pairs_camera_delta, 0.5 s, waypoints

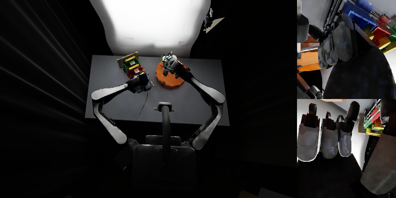R 122 -200 1102, -44 48 76, -8 82 -56, 37, tips 30 107 76, 33 44 81, 25 75 10, 40 75 -2, 55 74 -17. L -14 -80 1152, 70 36 61, -40 -52 76, 27, tips 35 -100 69, 35 -46 71, 16 -73 11, 30 -72 -4, 44 -72 -18. Camera 1192, 2 -31 -95

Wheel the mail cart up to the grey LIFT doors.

R: position x=-1 y=+1 z=+0 rotation rx=+0.2 ry=+0.2 rz=+0.1 grip=+6 thumb thumb_x=+0 thumb_y=-1 thumb_z=+0 index index_x=+0 index_y=+0 index_z=+0 ring ring_x=+0 ring_y=+0 ring_z=+0 | L: position x=-2 y=+1 z=+2 rotation rx=-0.3 ry=-0.3 rz=-0.8 grip=+17 thumb thumb_x=-1 thumb_y=-6 thumb_z=+1 index index_x=+0 index_y=+3 index_z=+1
